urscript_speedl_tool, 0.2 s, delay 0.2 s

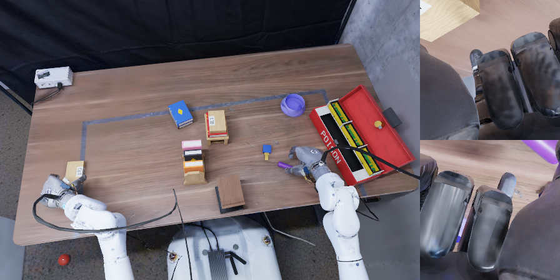R 300 993 384, -16 98 7, -38 0 -93, 44, tips -56 -138 240, -52 -192 241, -25 -147 137, -3 -149 134, 15 -155 126. L -498 984 315, -3 95 31, -100 -1 -5, 81, tips -84 120 227, -86 217 227, -35 153 129, -16 156 127, 5 164 120. Camera 1038, 0 90 44, 100 0 0

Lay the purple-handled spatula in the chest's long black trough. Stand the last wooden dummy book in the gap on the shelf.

speedl(in_tool([0.000, 0.000, 0.000, 0.00, 0.00, 0.00]), a=5) # right
rq_move(128) # right
set_thumb([0.000, 0.000, 0.000]) # right
set_index([0.000, 0.000, 0.000]) # right
set_middle([0.000, 0.000, 0.000]) # right
set_ring([0.000, 0.000, 0.000]) # right
set_little([0.000, 0.000, 0.000]) # right
speedl(in_tool([0.004, 0.016, 0.008, 0.01, 0.00, -0.02]), a=5) # left
rq_move(27) # left
set_thumb([0.000, 0.000, 0.000]) # left
set_index([0.000, 0.000, 0.000]) # left
set_middle([0.000, 0.000, 0.000]) # left
set_ring([0.000, 0.000, 0.000]) # left
set_little([0.000, 0.000, 0.000]) # left
